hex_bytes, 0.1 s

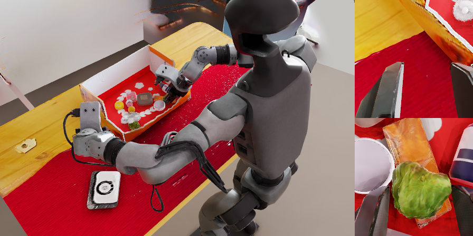R -29 831 774, -42 88 21, 45 1 89, 40. L -224 748 567, -5 67 74, 100 -1 7, 31. Camera 860, 0 77 63, 100 0 0

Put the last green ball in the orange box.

82980B7947FE8247EC8288008008008008008009E6
